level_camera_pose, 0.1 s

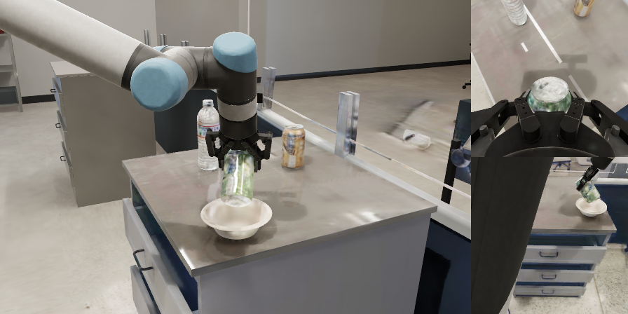R 10 351 896, 4 91 42, 99 1 -11, 63. Camera 476, 0 35 94, 100 0 0
R503588474504591542599501489063

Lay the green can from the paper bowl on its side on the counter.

R503585474505591541599500489063
